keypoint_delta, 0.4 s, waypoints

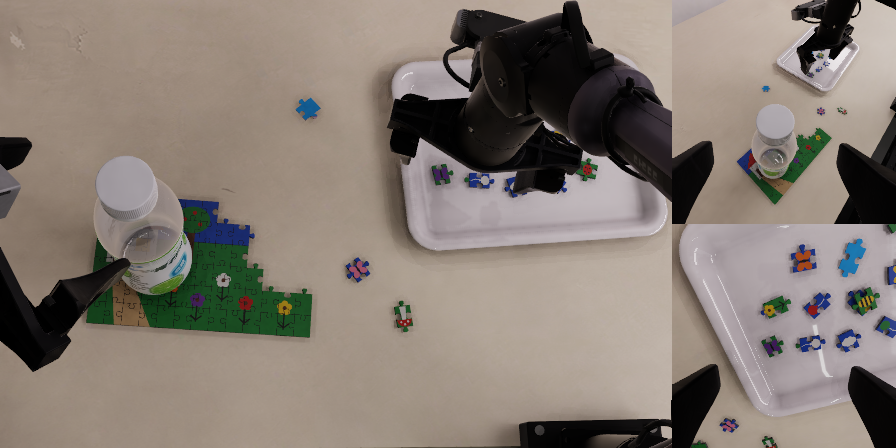R 193 777 284, 0 100 1, 97 0 -23, 100. L -123 573 167, 58 65 50, 66 0 -76, 100. Camera 836, 9 96 28, 100 -9 0

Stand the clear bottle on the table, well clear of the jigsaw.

R500500500 L537545533480501522519502476
